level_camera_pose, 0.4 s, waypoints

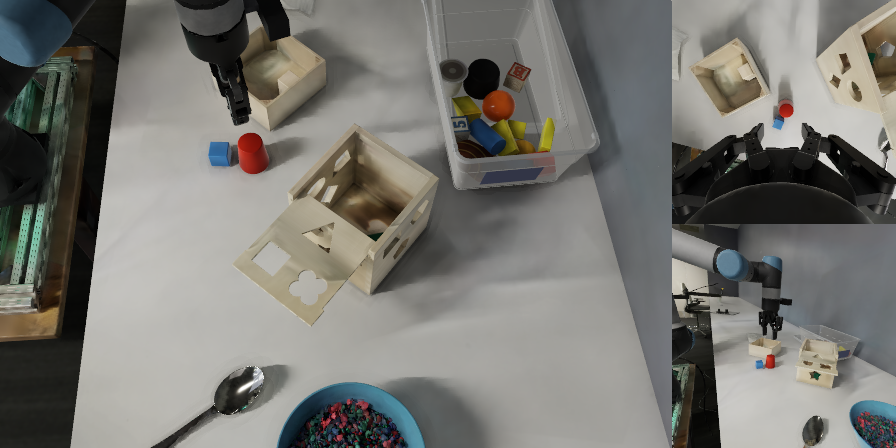R -144 684 538, 0 100 0, 36 0 -93, 60. Camera 841, -1 89 45, 100 1 0
R464671384500600500536500407060

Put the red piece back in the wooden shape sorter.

R466699383500600500506500400060
